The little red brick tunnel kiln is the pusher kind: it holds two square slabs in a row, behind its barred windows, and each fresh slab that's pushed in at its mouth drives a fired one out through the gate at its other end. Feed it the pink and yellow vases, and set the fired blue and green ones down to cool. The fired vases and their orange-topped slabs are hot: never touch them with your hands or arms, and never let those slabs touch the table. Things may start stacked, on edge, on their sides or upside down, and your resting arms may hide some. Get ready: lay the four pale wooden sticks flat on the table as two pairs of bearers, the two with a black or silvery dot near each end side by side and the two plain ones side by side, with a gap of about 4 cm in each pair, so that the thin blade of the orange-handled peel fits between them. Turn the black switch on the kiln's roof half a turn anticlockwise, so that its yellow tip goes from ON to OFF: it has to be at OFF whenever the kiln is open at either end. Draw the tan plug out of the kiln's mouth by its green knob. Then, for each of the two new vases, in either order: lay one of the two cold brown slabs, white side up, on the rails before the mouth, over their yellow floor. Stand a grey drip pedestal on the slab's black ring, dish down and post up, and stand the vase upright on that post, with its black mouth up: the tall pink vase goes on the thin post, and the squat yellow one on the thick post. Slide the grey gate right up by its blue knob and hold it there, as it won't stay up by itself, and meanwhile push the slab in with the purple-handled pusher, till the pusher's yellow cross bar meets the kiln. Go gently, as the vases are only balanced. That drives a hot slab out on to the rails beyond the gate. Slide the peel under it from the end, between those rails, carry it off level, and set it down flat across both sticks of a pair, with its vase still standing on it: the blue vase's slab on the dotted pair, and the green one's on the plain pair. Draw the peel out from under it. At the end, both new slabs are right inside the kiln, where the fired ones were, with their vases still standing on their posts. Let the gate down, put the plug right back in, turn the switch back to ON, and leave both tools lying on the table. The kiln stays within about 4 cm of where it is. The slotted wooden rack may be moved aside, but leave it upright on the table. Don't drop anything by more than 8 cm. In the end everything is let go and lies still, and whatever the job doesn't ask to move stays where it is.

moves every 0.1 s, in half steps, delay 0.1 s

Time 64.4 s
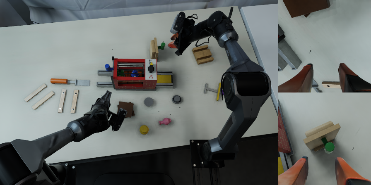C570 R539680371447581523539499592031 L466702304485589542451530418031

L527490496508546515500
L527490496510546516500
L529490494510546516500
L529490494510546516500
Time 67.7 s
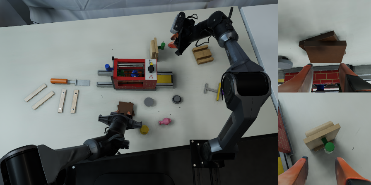C570 R539680371447581523539499592031 L489704299510579561402499518039

L502498502500500498540
L500500500500500500525
L500500500500500500512
hold
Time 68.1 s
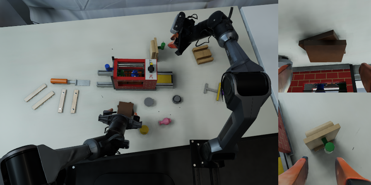C570 R539680371447581523539499592031 L489704300510579561402499518089

hold
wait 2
L504514513
L505526521
L505526521
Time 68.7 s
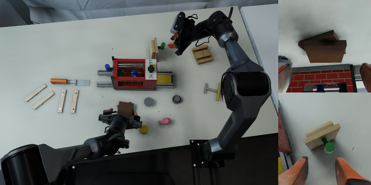C570 R539680371447581523539499592031 L489705300510579561402498518090

L505524521500498498500
L507522519
L505520519
L504518515
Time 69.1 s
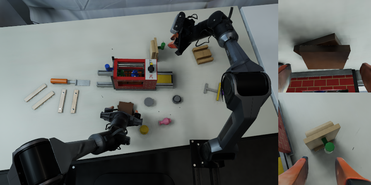C570 R539680371447581523539499592031 L490709304510579561402498518090

L504514513
L504514513
L504514513
L502514512
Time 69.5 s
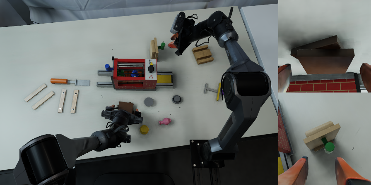C570 R539680371447581523539499592031 L490712306510579561402498518090

L503510508
L501506504
hold
hold
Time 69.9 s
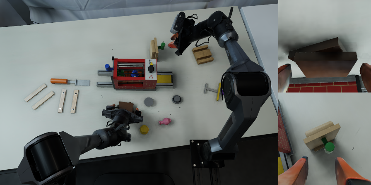C570 R539680371447581523539499592031 L490713307510579561402498518090

hold
R491486479497504506540 L500502502500500498463
R484474459495508509540 L500502502500500498463
R474462440494512515537 L500500500500500498478
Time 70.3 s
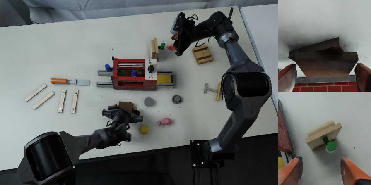C570 R539680369446581522540501592055 L491713307510578561402499518070

R467450433493514519518 L496502499500500500491
R469458447496510518507 L496502497500500502491
R469460445496510518500 L496502497500500502491
R468458439495512520500 L496502497
